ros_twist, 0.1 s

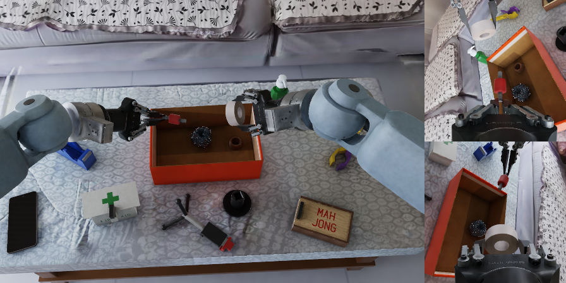R 634 -85 244, 51 50 -70, 75 13 64, 57. L 646 90 223, 46 -64 -62, -68 19 -71, 8. Camera 116 -3 967, 52 -2 -85, -5 -100 0

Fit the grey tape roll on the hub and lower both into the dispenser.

right_twist: {linear: {x: -0.010, y: 0.190, z: -0.042}, angular: {x: 1.14, y: -0.29, z: -0.05}}
right_gripper: {position: 0.016}
left_twist: {linear: {x: 0.000, y: 0.000, z: 0.000}, angular: {x: 0.00, y: 0.00, z: 0.00}}
left_gripper: {position: 0.000}
